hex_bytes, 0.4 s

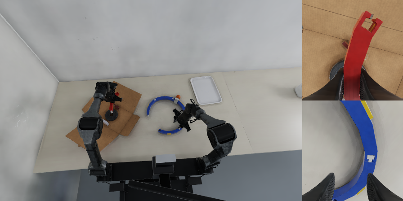R 178 993 369, -24 97 -6, 53 8 -85, 42. L -271 943 521, 0 99 13, 96 3 -26, 18. Camera 1070, 0 87 49, 100 0 0

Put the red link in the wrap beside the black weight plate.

8FD8197CD77584D6378D16EC61D8937E577795DFFF
